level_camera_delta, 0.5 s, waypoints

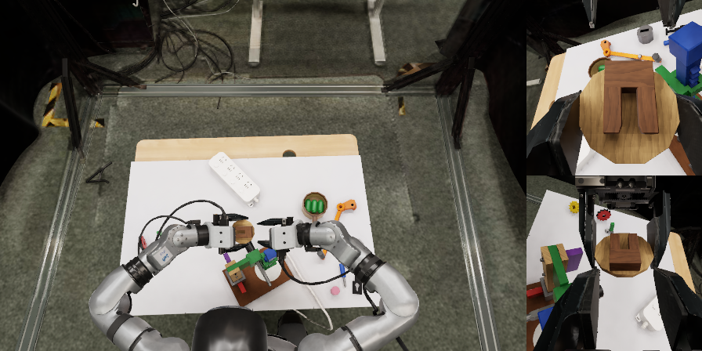R -10 879 215, -87 47 14, -4 -35 94, 38. L -53 916 228, 86 47 20, 4 34 -94, 59. Camera 1196, -1 92 38, 100 1 0

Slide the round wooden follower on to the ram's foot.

R493505502500500500501 L501501500500500500459
